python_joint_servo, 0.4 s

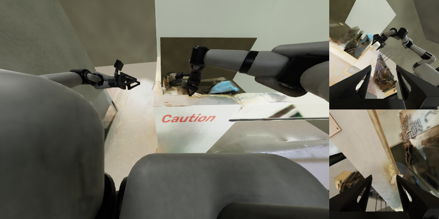R joints -75 30 -65 -91 2 73 -75, 543 -114 45, 2 -2 -100, 92 -38 2, 60. L joints -58 62 -56 -75 84 28 -89, 510 205 132, 2 -100 1, -71 -1 70, 62. Torso joints 678. Base. Camera 63 59 388, 69 -1 -73, 0 -100 1
right.servo_j([-1.315, 0.517, -1.130, -1.584, 0.037, 1.270, -1.313])
right.gripper.move(0.060)
left.servo_j([-1.004, 1.089, -0.970, -1.305, 1.461, 0.494, -1.549])
left.gripper.move(0.062)
torso.move(0.678)
base.move(0.000, 0.000, 0.000)

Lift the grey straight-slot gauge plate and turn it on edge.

right.servo_j([-1.308, 0.527, -1.109, -1.506, 0.037, 1.266, -1.324])
right.gripper.move(0.061)
left.gripper.move(0.063)
base.move(0.000, 0.000, 0.001)
